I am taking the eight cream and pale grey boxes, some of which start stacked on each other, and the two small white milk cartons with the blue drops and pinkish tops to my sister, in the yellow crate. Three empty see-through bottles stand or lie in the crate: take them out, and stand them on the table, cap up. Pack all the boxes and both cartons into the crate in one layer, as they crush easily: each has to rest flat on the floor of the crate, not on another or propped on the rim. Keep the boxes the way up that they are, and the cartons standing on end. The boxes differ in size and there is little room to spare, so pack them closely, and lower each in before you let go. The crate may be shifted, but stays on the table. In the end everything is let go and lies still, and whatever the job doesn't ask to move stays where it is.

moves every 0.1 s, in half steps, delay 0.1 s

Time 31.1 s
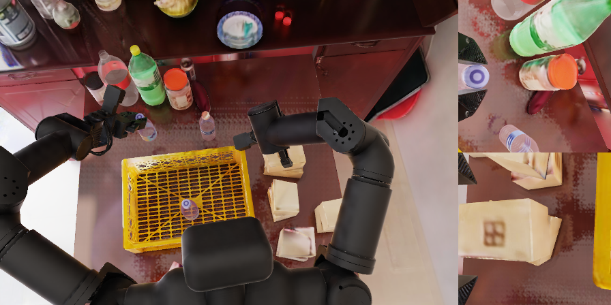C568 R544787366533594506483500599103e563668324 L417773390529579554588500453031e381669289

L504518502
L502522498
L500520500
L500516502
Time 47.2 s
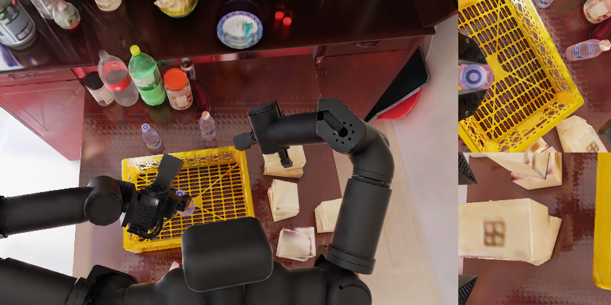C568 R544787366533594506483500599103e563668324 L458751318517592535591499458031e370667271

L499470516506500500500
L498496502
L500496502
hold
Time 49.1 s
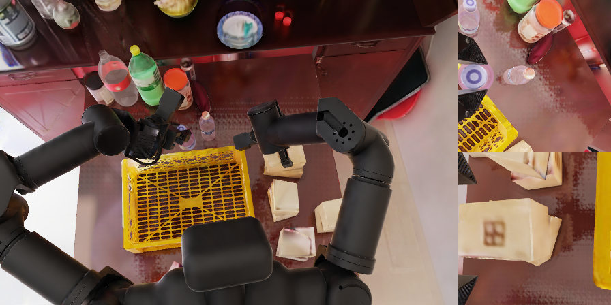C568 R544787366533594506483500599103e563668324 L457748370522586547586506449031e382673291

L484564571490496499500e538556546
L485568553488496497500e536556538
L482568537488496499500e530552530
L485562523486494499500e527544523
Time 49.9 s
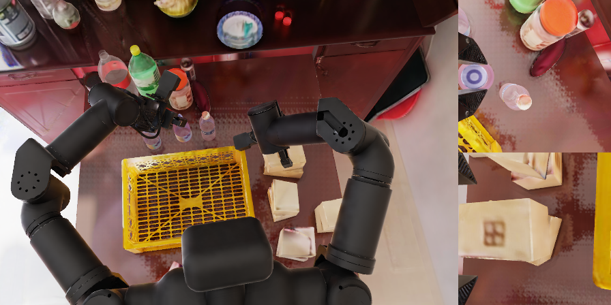C568 R544787366533594506483500599103e563668324 L451767387521591537588500452031e392689303

L496502500
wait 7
L500514500
L500524500
L502532496
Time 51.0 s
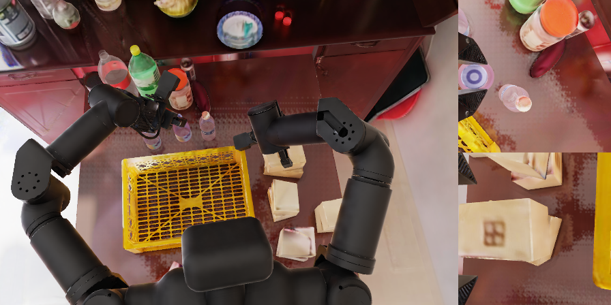C568 R544787366533594506483500599103e563668324 L450769387520590537588500452031e392690303

L502532498
L502532498
L504526498
L504526498
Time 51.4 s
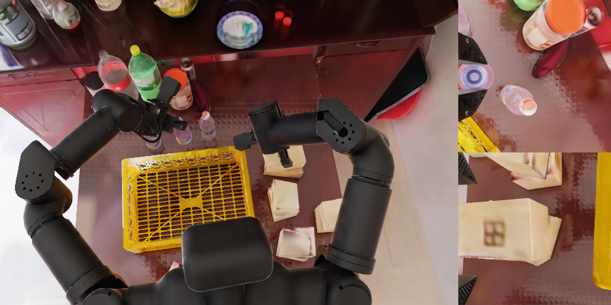C568 R544787366533594506483500599103e563668324 L450775387520591537588500452031e393692302

L504528498
L502530496
L502528498
L502526498
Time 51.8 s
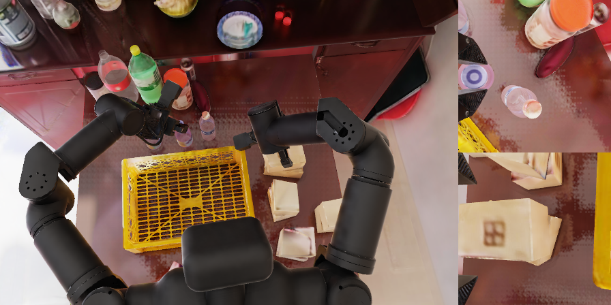C568 R544787366533594506483500599103e563668324 L450781387520590537588500452031e393695303

L504522498
L504518498
L502516500
L502516500
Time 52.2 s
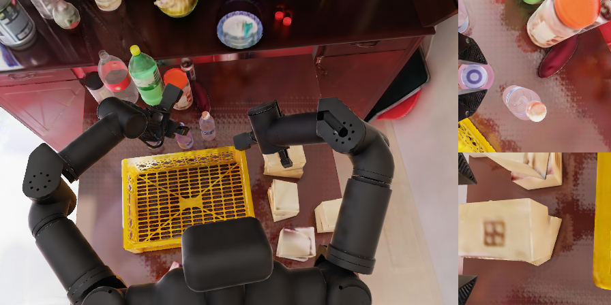C568 R544787366533594506483500599103e563668324 L450784387520591537588500452031e393696303

L502516500
L504514498
L504512498
L504512500
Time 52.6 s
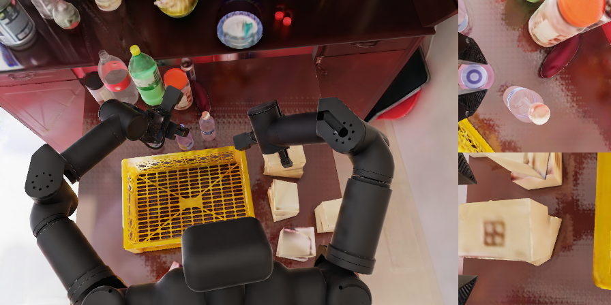C568 R544787366533594506483500599103e563668324 L450787387520591537588500452031e394698303

L502510500
L502510500
L502510500
L502510500
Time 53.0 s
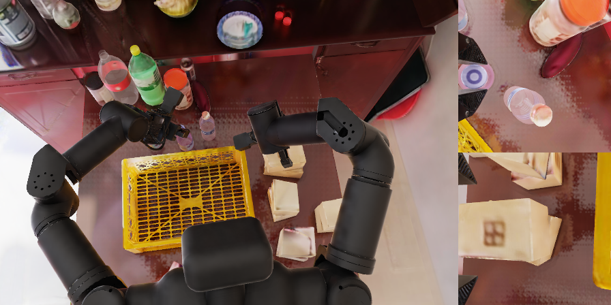C568 R544787366533594506483500599103e563668324 L450789387520591537588500452031e394699303

L504510500
L504510500
L504510498
L502510498
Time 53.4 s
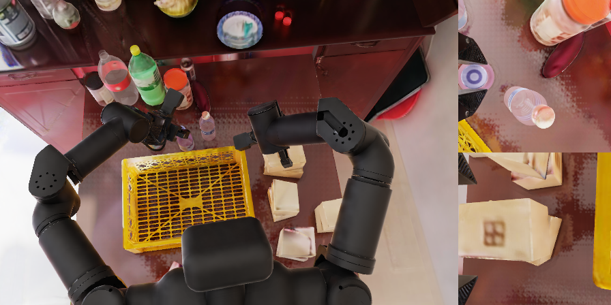C568 R544787366533594506483500599103e563668324 L450791387520591537588500452031e395700303

L502510500
L502508500
L504504500
hold
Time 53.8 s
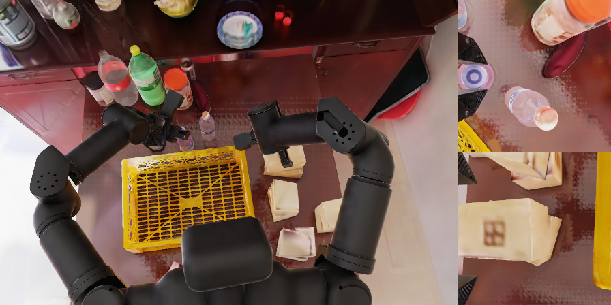C568 R544787366533594506483500599103e563668324 L450793387520591537588500452031e395700303

hold
hold
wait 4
L500500500500500500540
L500500500500500500540
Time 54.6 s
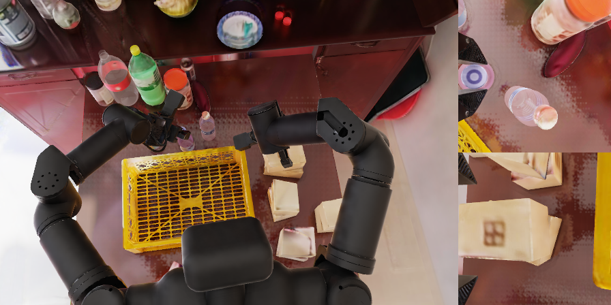C568 R544787366533594506483500599103e563668324 L451793387520591537588500452039e395700303

L500500500500500500540
L500500500500500500540
L500500500500500500534
L500500500500500500523
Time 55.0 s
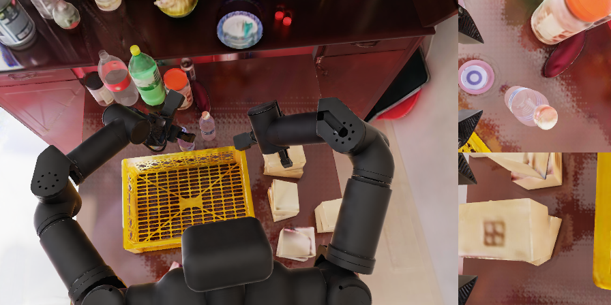C568 R544787366533594506483500599103e563668324 L451793387520591537588500452093e395700303

L500500500500500500510
hold
hold
hold
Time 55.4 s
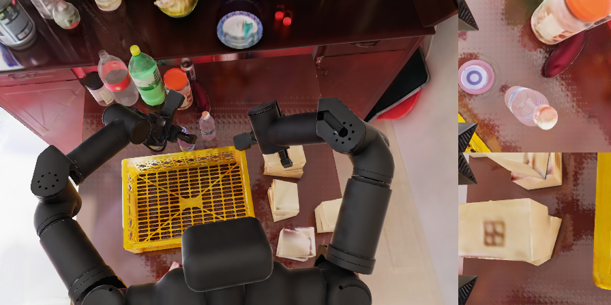C568 R544787366533594506483500599103e563668324 L451793387520591537588500452104e394699303

hold
L500460500
L500420500
L486406491502512502500
L471420474502526502500
L460434460502532502500
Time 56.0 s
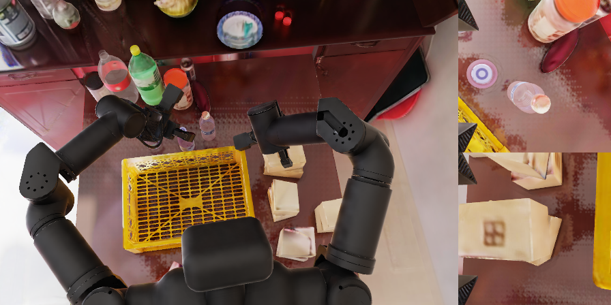C568 R544787366533594506483500599103e563668324 L450780384523591534584499446104e392694301

L456442454500536504500
L457446450500536504500
L456446454502536504500
L457448450500536504500
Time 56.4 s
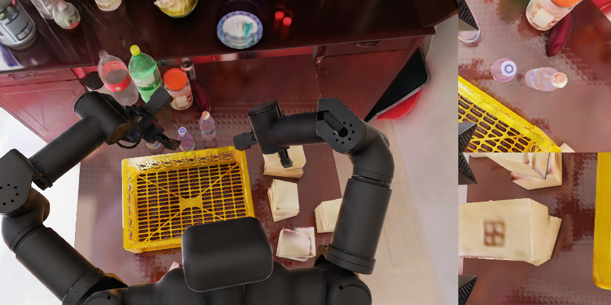C568 R544787366533594506483500599103e563668324 L442769373530592526566500425104e383685294

L459446450500536504500
L458446452500536504500
L456448452500536504500
L459448450500536502500
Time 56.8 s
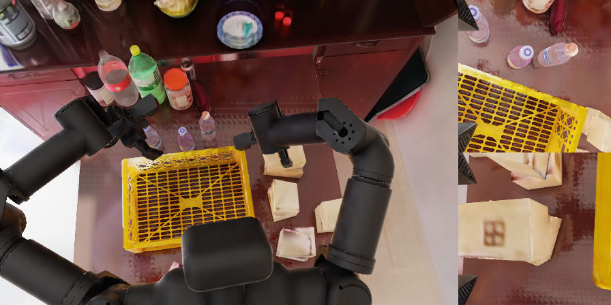C568 R544787366533594506483500599103e563668324 L434758361533593514538500408104e374678283

L459448450500536502500
L456448452502536502500
L458448452502536502500
L475470473500518502500
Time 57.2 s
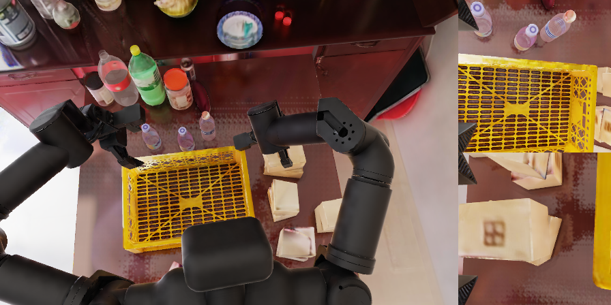C568 R544787366533594506483500599103e563668324 L426748350534594503510500401104e370676274

L492490496
hold
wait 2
R502520500
R502536502
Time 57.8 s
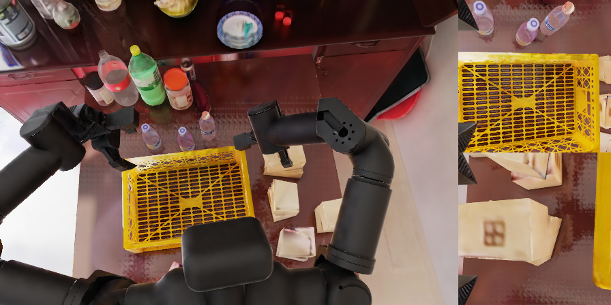C568 R544788366533594506483500599103e563668324 L425747349534594503509500400104e368676271

R502542498
R502526498
R502520498
R500520502
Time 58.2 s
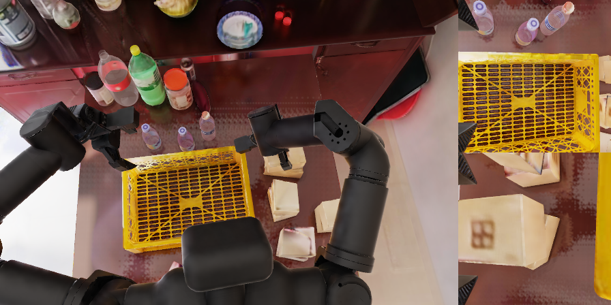C568 R544794366533594506483500599103e563673326 L425747349534594503509500400104e368676271

R500522500
R500518500
R500514498
R498512500
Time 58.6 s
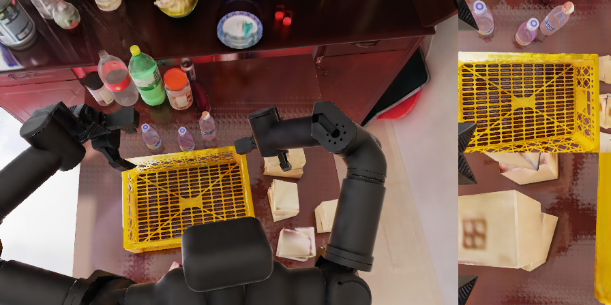C568 R544797366533594506483500599103e562675326 L425747349534594503509500400104e368676271

R498512500
R498512500e504520502
R500512500e506520502
R500508496
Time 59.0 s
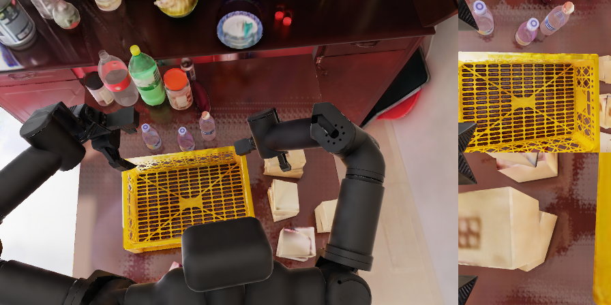C568 R544799367534594506483500598103e562677326 L425747349534594503509500400104e368676271

hold
hold
hold
R500500502500502500494
R500500500500502500494
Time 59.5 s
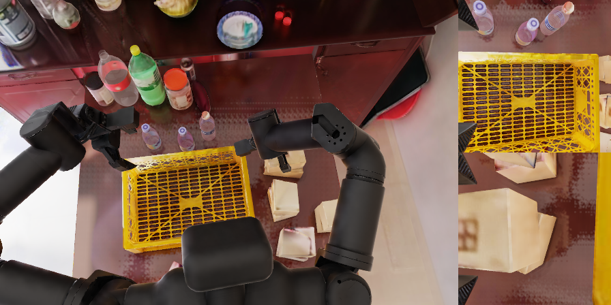C568 R544800366533594506483500599102e563678326 L425747349534594503509500400104e368676271

R498502500500500500487
R498502498500500500487
R498502498500500500487
R498500498500500500487
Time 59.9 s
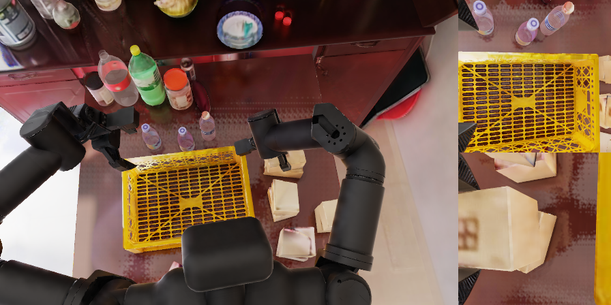C568 R545800366534594506484500599087e563678326 L425747349534594503509500400104e368676271

R498500498500500500487
R498500498500500500487
R498500498500498500494
R498500500500498500494
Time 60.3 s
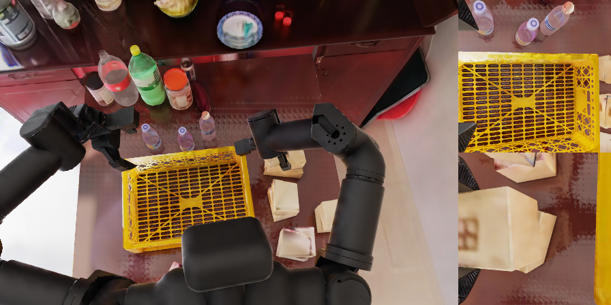C568 R545800366534594506484500599085e563678326 L425747349534594503509500400104e368676271

R496452498500500500494
R492404498500500500504
R474396505502492500500
R458412500504484500500
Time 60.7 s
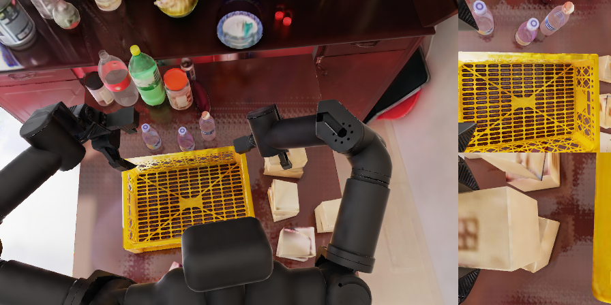C568 R543787365534594505482501598085e563669325 L425747349534594503509500400104e368676271

R452444493502472500500
R454466494502462500500
R456482490500460500500
R455488486500460498500
